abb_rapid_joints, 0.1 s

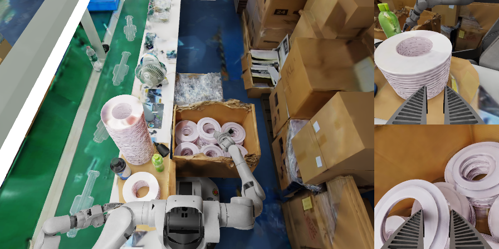R joints -53 -32 -26 -85 99 -18 -48, 666 -235 -110, 63 6 -77, -52 -71 -48, 51. L joints 170 27 -61 -117 -36 -34 -75, 67 341 103, 34 -71 -61, -91 -42 -2, 34. Camera -122 -3 1321, 52 0 -86, 2 -100 1
T_ROB_R: MoveAbsJ [-52.8,-32.3,-25.8,-85.3,99.3,-18.0,-47.9], vmax, fine, tool0;
T_ROB_R: g_MoveTo 50.9;
T_ROB_L: MoveAbsJ [169.8,26.8,-61.0,-116.8,-36.5,-33.8,-74.6], vmax, fine, tool0;
T_ROB_L: g_MoveTo 33.8;

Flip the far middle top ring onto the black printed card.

T_ROB_R: MoveAbsJ [-56.9,-32.1,-19.6,-91.8,108.0,-21.2,-49.2], vmax, fine, tool0;
T_ROB_R: g_MoveTo 40.1;
T_ROB_L: MoveAbsJ [164.1,31.5,-60.3,-108.6,-40.3,-32.1,-73.8], vmax, fine, tool0;
T_ROB_L: g_MoveTo 35.2;
